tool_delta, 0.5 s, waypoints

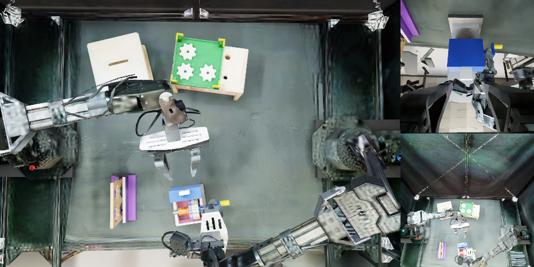R 52 786 -164, -4 86 51, 13 51 -85, 17. L -32 659 -61, 13 66 -74, 99 -1 16, 45. Camera 884, 2 100 6, 100 -2 0

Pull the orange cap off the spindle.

R528461431499498501483 L519471493497524512500
